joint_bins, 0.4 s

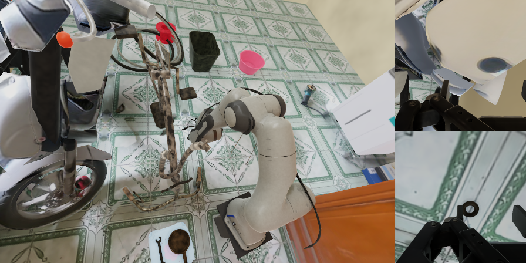R joints -2 53 1 -121 -2 178 -9, 530 -396 132, 7 2 -100, -15 99 1, 63. L joints 0 -34 38 -115 3 108 38, 357 734 829, 46 -1 -89, 3 100 0, 87. Camera 81 -3 1218, 39 -34 -86, -37 -91 19

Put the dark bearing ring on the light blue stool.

128 159 128 162 127 125 128 181 128 128 128 128 128 128 128 254
